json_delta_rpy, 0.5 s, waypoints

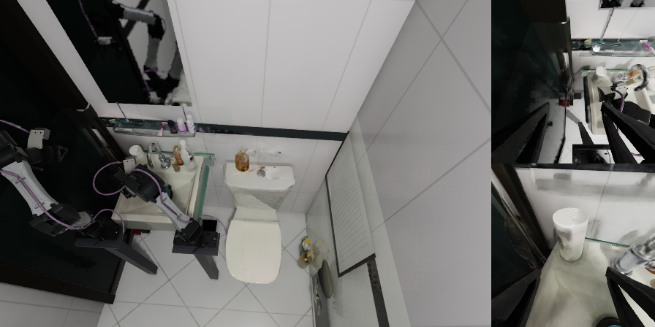R 337 135 200, 88 21 -43, 25 -97 3, 89. L 217 324 494, 74 0 -67, 0 -100 0, 72. Camera -338 -482 1302, 56 4 -83, 7 -100 0

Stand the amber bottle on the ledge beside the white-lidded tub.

{"right": {"position": {"x": -61.1, "y": -69.3, "z": 24.1}, "rotation": {"roll": 1.2, "pitch": 1.9, "yaw": -11.6}, "grip": 1.00}, "left": {"position": {"x": 0.1, "y": -0.2, "z": 0.0}, "rotation": {"roll": -0.1, "pitch": 0.0, "yaw": -0.1}}}
